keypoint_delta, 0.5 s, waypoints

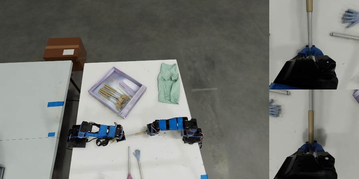R 94 870 182, -19 98 1, -19 -5 98, 12. L -64 868 135, 5 100 0, 20 -1 -98, 8. Camera 911, 1 88 47, 100 -1 0

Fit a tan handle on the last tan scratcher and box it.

R466508494507500510511502487 L523514505502500508506500491
